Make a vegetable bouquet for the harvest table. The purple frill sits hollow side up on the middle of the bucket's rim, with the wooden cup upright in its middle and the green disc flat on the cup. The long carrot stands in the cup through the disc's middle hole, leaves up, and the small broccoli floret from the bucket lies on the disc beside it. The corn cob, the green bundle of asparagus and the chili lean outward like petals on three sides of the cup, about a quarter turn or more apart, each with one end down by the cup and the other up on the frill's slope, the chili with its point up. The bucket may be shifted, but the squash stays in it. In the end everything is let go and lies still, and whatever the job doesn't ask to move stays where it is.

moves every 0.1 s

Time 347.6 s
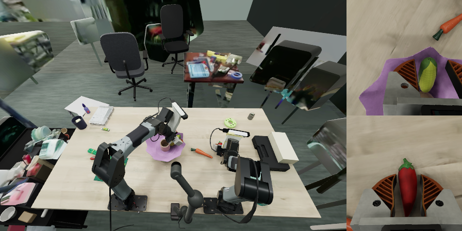C549 R583718368505570571598509484041 L509682366548584524545499411055

R500500500500500500491
R500500500500500500491
R500500500500500500491
R500500500500500500491
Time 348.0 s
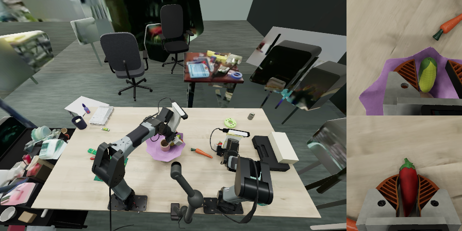C549 R583718368505571571598509484031 L509682366548584524545499411055

R500500500500500500491
R500500500500500500491
R500500500500500500495
R500500500500500500495
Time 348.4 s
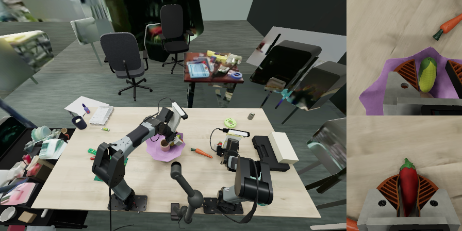C549 R583718368505571571598509484029 L509682366548584524545499411055

R500490500503500500495 L501487500503500499500
R500479500506500499506 L501475501506500497500
R489464496503498499500 L496457501509497495500
R479450495500496499500 L491440502511494493500
